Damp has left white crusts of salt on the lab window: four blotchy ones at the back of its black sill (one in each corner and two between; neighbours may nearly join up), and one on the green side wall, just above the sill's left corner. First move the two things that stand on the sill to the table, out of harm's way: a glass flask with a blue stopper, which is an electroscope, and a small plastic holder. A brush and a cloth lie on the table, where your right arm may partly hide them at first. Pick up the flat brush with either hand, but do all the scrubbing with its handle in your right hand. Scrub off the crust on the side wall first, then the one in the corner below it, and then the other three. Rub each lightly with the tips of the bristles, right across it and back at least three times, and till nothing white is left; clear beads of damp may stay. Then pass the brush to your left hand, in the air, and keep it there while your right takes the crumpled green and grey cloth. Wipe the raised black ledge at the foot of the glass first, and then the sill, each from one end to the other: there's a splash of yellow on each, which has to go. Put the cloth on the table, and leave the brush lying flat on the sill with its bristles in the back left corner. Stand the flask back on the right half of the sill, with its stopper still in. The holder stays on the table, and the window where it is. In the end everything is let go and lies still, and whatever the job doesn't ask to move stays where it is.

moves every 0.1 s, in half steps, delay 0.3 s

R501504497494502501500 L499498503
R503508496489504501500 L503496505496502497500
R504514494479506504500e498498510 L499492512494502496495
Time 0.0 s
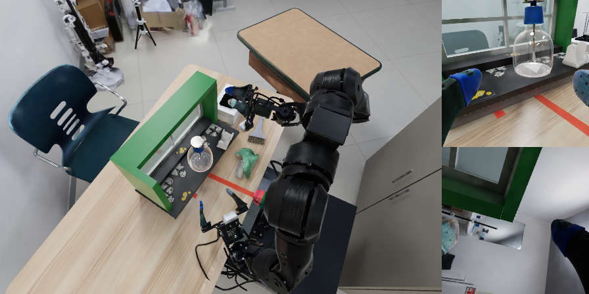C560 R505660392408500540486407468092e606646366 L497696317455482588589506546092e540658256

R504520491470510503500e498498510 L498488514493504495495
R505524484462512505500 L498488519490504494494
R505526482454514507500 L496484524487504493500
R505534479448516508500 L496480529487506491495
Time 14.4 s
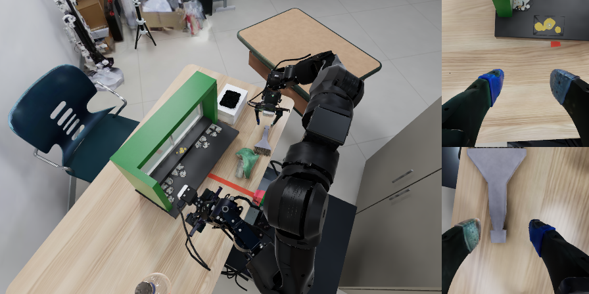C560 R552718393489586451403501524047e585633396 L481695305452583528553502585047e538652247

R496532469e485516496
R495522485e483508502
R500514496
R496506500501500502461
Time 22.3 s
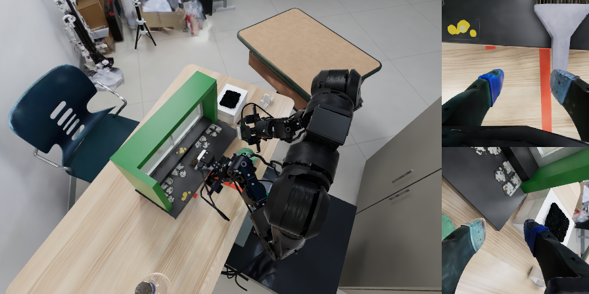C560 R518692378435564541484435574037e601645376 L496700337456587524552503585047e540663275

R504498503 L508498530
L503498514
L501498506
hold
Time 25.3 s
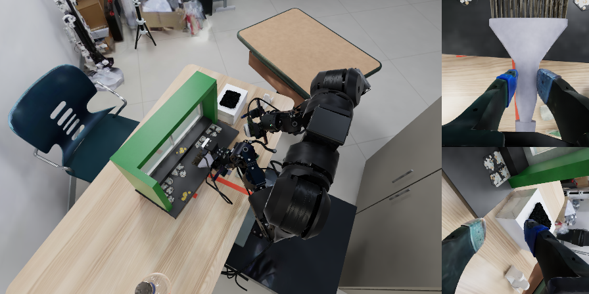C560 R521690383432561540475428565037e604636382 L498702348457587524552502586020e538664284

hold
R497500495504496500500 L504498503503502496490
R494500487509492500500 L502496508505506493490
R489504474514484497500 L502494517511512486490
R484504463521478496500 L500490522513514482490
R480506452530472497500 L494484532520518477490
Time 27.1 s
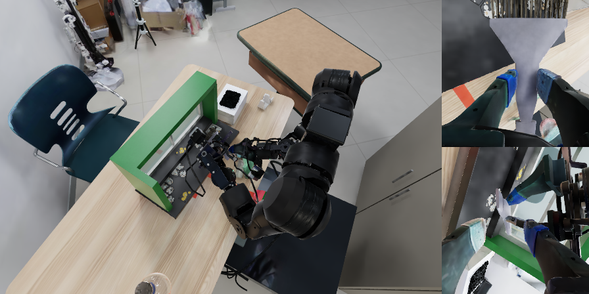C560 R509693353414546521450415482037e595650375 L502696363512580558567451555020e520662286

hold
hold
hold
hold
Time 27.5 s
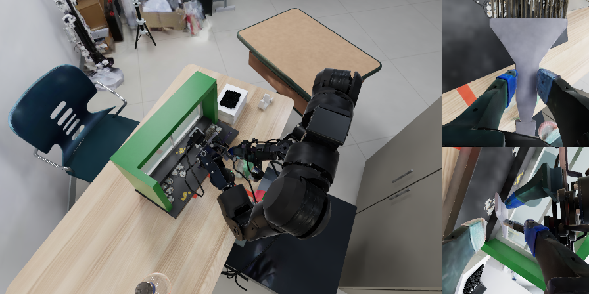C560 R509693352413546520450415481037e594650375 L501696363511581558568451555020e519661285

hold
hold
hold
R486506503
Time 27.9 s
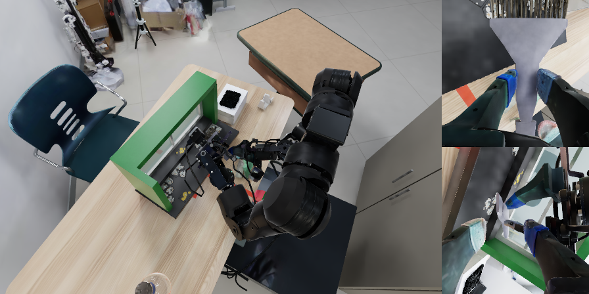C560 R509693352413546520450415480037e593651375 L501695363511581558568451555020e518661285

R474514506
R461518511
R454522511
R465514511
R479508506e475508504
R488502504500502500464e483504506
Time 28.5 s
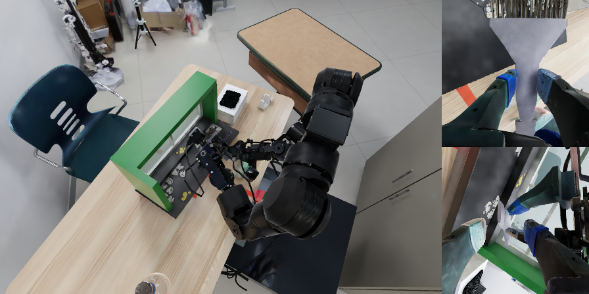C560 R504696354414547520450416480037e590652375 L501695363511581558568451555020e518661285

R492496502501502502464
R497498499500500500480
R496496497501500502491
R496496497501500502491
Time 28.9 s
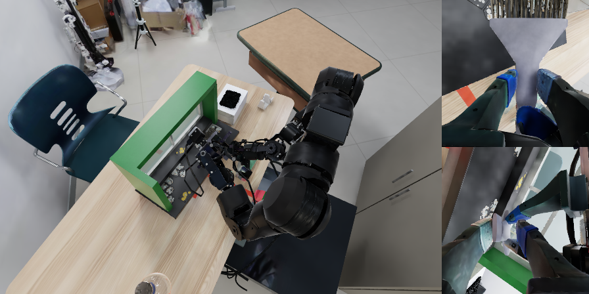C560 R500699355415548521449417481010e586654375 L500695363510580559568451555020e518661285

R496496497501500502491
R496494497
R496496497
R497496499
R497496499
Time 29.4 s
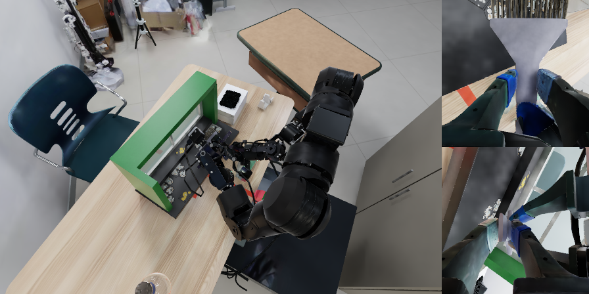C560 R500699355415548521449417481010e586654375 L500695363510581558568451555020e518661285

hold
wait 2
L500500500500500500522
L500500500500500500522
L498500501500500500516
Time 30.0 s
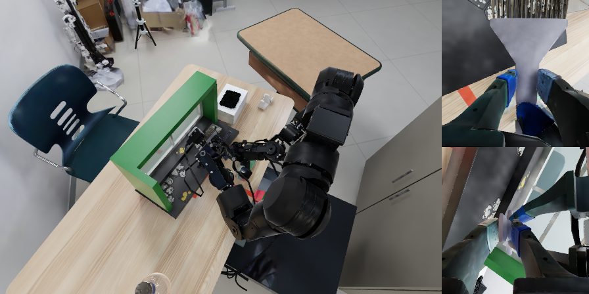C560 R500699355415548521449417480010e586654375 L500695363510581558568451555020e518661285

R505508502
R505508502
R504506500
R503504501
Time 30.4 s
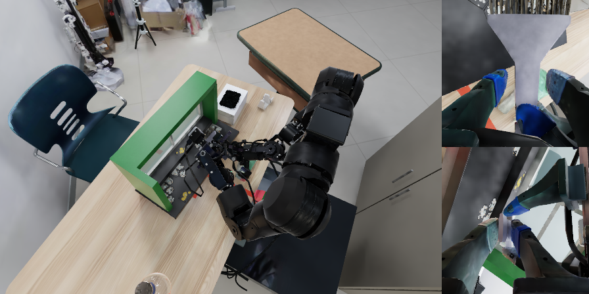C560 R499698355414546521450416480010e586654375 L500695363510581558568451555040e518661285

R503504501 L499492494
L499484489
L492474470
L486470453502498504500
R497498499493502499491 L476474425504494507500e490492422
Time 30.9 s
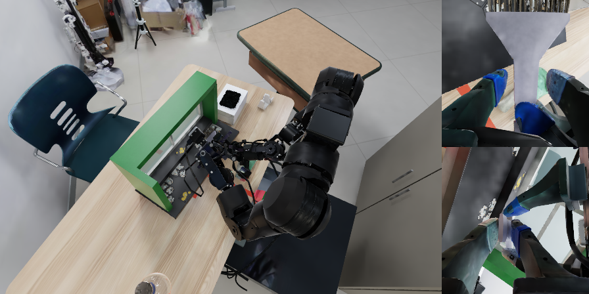C560 R499698355414546521450416480010e586654375 L501694362511581558568451555040e518661284

R495496498487504500491 L476482407504494509500e499488403
R489490496476508501491 L468500382502492513500
R483482493465512502491 L468510373503490514500
R476476487452518502491 L467520367503488514500
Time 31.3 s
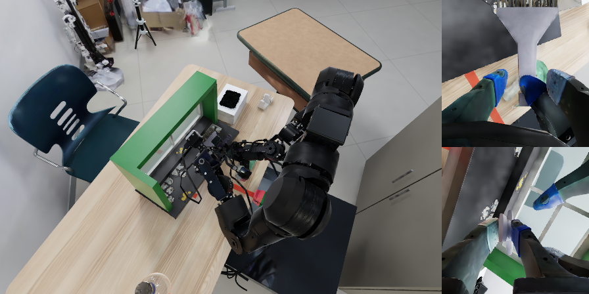C560 R499698355415548521449416483010e586654375 L499688353509578562568450554040e518660275

R472472485444520503491 L467522367503490514500
R471468486439522503491 L461526368500490513500
R471470486438522502491 L456526370497488513500
R468468485436522502491 L449528374497486513500
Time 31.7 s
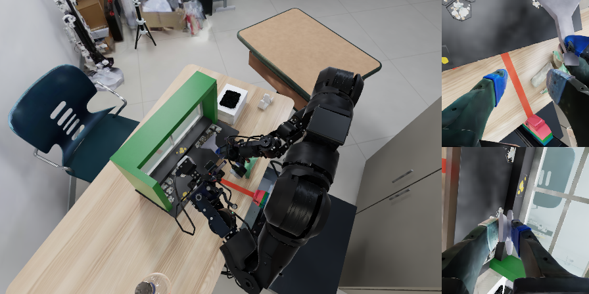C560 R495695352417554514449416518010e585655373 L490688328494573568571455554040e524654252

R468470485436522502491 L446528377499486512500
R469470486438524502491 L451526393498488510500
R469472486438524502491 L456522408498490510500
R469474486436524502491 L471512436499492507500e493474481
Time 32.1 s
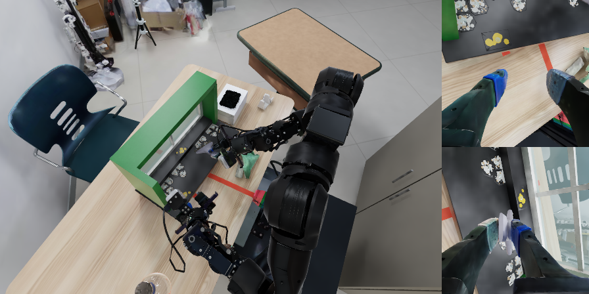C560 R490690349418557503454432557010e584658369 L481690309483570570572460557040e529646241

R470480488436524502491 L479510453498494505500e489476483
R468486489438526502491 L492506475
R468490489438528502491 L498506487
R467492487438528502491
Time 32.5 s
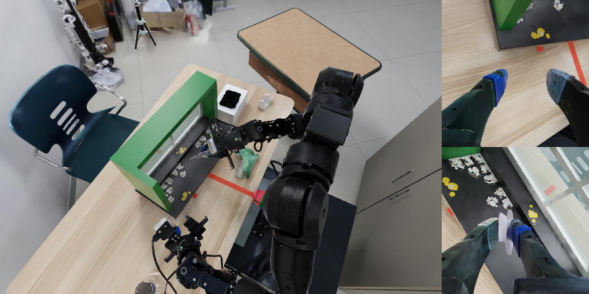C560 R483684345417555490467466588010e580661362 L473693294473567569570464562040e530641237

R468494489438528502491
R467494487436528502491
R467494487438528502491e479502479 Le489484492
R467496487438528502491e479500486 Le488482490
